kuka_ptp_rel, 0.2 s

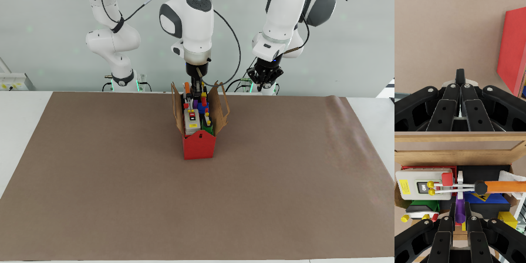R joints 11 0 32 -102 0 103 129, 415 -17 261, 0 1 -100, -100 -8 0, 16. L joints -20 -19 -8 -115 -2 97 -30, 421 216 311, 0 0 -100, 10 -100 0, 0. Camera 1059 -56 891, -60 5 -80, 3 100 4

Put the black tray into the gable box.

R: PTP_REL {A1 -0.15, A2 0.44, A3 0.18, A4 -0.36, A5 -0.20, A6 0.72, A7 0.04}
R: GRIP(0.0)
L: GRIP(0.3)
